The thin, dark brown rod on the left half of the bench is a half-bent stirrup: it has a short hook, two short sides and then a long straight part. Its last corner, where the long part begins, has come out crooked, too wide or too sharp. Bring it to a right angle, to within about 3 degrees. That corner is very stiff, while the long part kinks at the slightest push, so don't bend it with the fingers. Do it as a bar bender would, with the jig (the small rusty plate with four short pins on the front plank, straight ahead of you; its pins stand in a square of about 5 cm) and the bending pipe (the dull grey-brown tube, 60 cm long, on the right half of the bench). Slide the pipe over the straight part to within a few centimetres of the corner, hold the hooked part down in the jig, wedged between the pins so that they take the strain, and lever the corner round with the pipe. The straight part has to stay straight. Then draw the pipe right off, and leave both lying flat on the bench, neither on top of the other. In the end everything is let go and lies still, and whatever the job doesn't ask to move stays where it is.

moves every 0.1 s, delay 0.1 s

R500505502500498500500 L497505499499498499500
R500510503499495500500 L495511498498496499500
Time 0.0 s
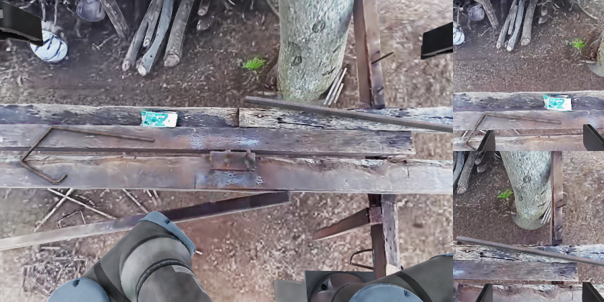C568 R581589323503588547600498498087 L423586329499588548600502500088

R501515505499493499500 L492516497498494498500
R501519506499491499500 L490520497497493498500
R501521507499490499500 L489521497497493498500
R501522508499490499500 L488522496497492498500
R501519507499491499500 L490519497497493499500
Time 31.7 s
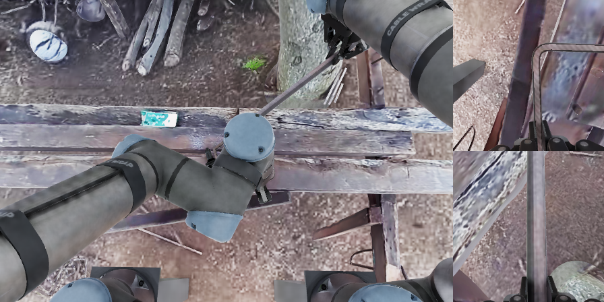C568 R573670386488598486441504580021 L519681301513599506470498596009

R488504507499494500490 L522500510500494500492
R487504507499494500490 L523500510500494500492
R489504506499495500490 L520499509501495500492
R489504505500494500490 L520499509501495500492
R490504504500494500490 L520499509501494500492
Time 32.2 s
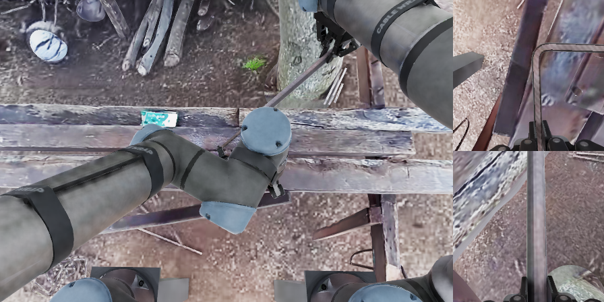C568 R569671388489598485436504577021 L525681304512599506465498593009

R490503504500494500490 L520500509500494500492
R490503504500494499490 L520500509500494500492
R490503504500495499490 L519500509500495500492
R491503503500495499490 L517500508500495500492
R492503502500496500490 L515500507500496500492
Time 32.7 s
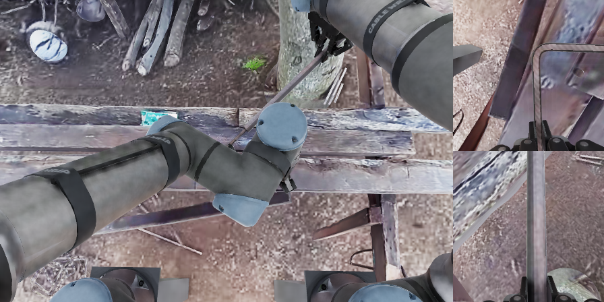C568 R566672389490598485432504573021 L531681307512599507459498591009

R493503501500496500490 L513500506500496500492
R494503501500496500490 L512500505500497500492
R494503501500496500490 L511500505
R495503501500497500490 L510500505500497500492
R495503501 L509500504
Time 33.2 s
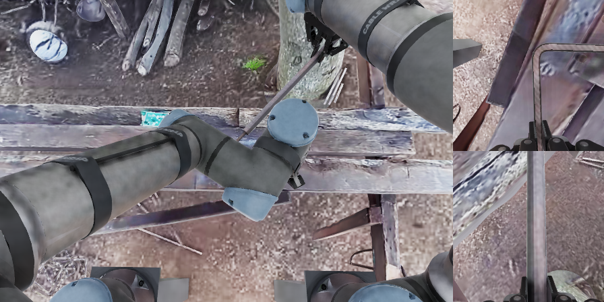C568 R564672389490598485429504570021 L535681309512599508456498590009

R496503501500498500490 L509500504
R497502501500498500490 L508500503500498500492
R497502501 L507500503
R497502500500498500490 L507500503500498500492
R497502500 L506500502
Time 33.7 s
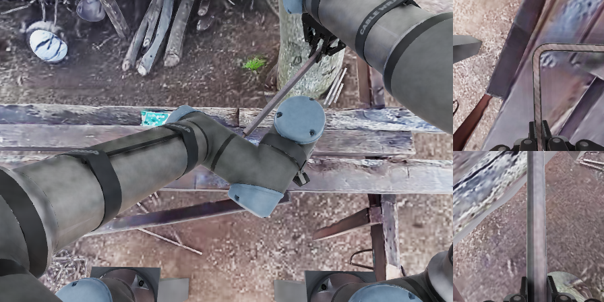C568 R562673389491598485427504568021 L537681310512599508453498588009

R498502500499498499490 L505500502
R498503500 L505500502500498500492
R499503500 L504500502
R499502500500498500490 L504500502
R499502500 L504500501
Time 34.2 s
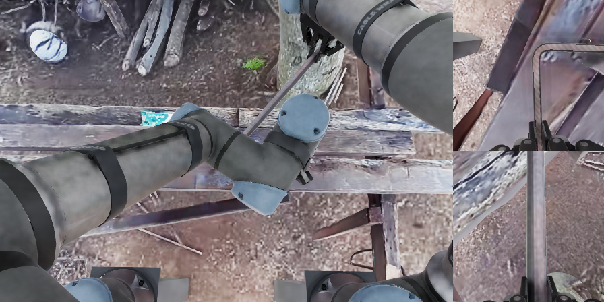C568 R561673389491598484426504567021 L539681311511599508452498588009

R499502500 L504500501
R498502500 L504500501501499500492
R498502500 L504500501
R498501500500499500490 L504500502
R498501500 L505500502
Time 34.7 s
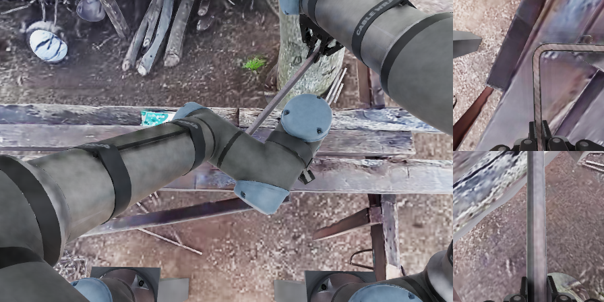C568 R561673389491598485425504566021 L540681311511599509451498587009

L505500502500499500492
L504500502
L503500501
hold
hold
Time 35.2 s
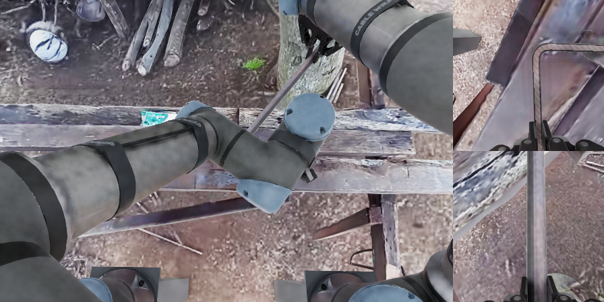C568 R560673389491598484425504566021 L541681312511599509450498587009

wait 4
R500504500499499500490 L498504500
R500508500 L497509499501500501492
R500511500 L497512499
R500512500 L497514499
R500512501 L498513499
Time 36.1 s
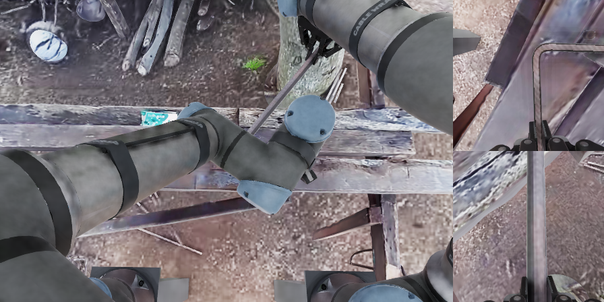C568 R560675389492598484424504565021 L541682312511599509450497587009

R500511500 L499512500
R504509497500502500490 L499509498500501500492
R508507495500503500490 L499507497500503500492
R512505491500505500490 L498505495500505500492
R516503489500507501490 L498503494500507500492
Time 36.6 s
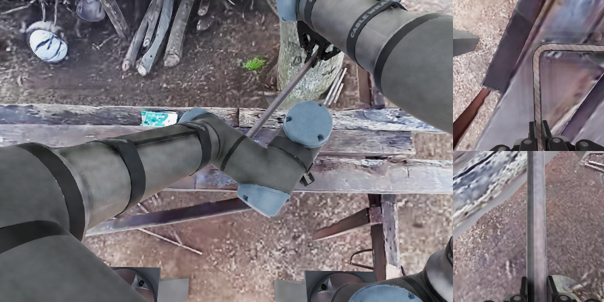C568 R561678389492598484425504566021 L540686312510599510451497587009

R515500489500506501490 L498502493500506500492
R517498488501507501490 L498501493500507500492
R517498487501508500490 L498500493500506499492
R516498488501507500490 L498500494500506499492
R515498488501507500490 L499499495500504499492
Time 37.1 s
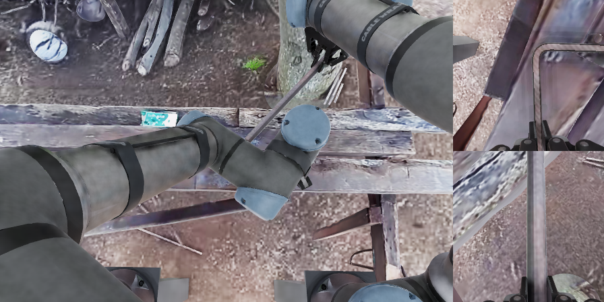C568 R566679385490598484429504571021 L540686310511599509457497590009

R513498488501507500490 L499499497
R510498490501506501490
R508498491501505501490
R507498492501504501490
R506498493500504500490
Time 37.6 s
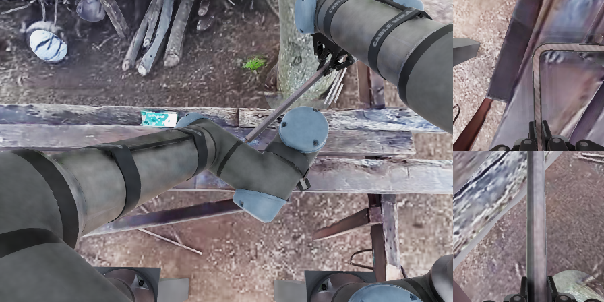C568 R569679382489598486434503575021 L539686309512599509459497591009

R506498494500503500490
R505498494
R505498495500503500490
R505498495
R505498494
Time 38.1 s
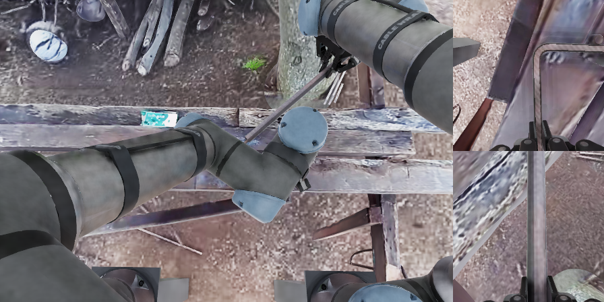C568 R570679381488598486436503577021 L539686309512599509459497591009

R505498494500503500490
R506498493
R506499492501503500490
R508499491501504501490
R509499489501505501490
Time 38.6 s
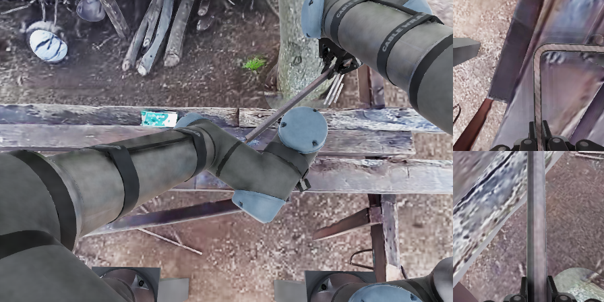C568 R572678379488598487438503579021 L539686309512599509459497591009

R511499486501506501490
R513498483501507501490
R511498486501506500490
R511498484501507500490
R512498483501507500490
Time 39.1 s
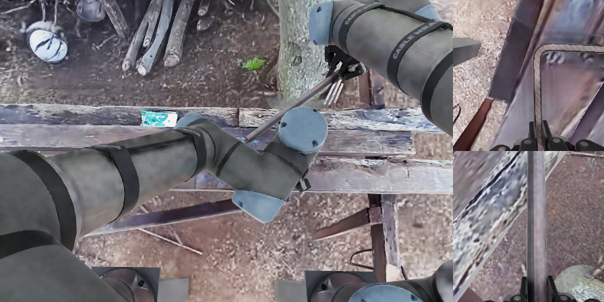C568 R574678376486598489443502582021 L539686309512599509459497591009

R510499486500506500490
R510499484500506501490
R511499483501507501490
R509499486501506501490
R510499484501506500490
